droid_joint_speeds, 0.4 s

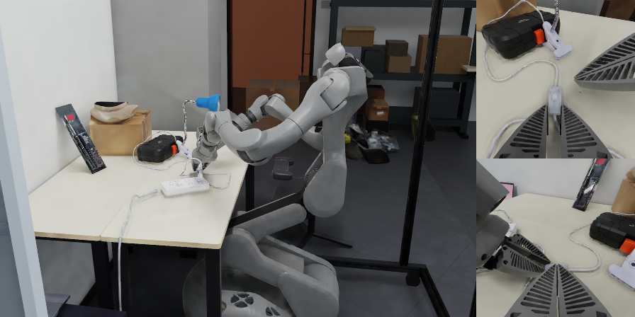R joints -95 -6 7 -141 -32 -67 62, 526 -185 77, 73 37 -57, 46 -89 0, 0. L joints 35 30 62 -102 -55 57 -2, 551 -135 22, 33 -60 -73, -88 -48 0, 23. Camera 104 1840 803, 13 -93 -34, -99 -14 0

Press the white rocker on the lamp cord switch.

[0.00, 0.00, 0.00, 0.00, 0.00, 0.00, 0.00, 1.00, 0.00, 0.00, 0.00, 0.00, 0.00, 0.00, 0.00, 0.57]
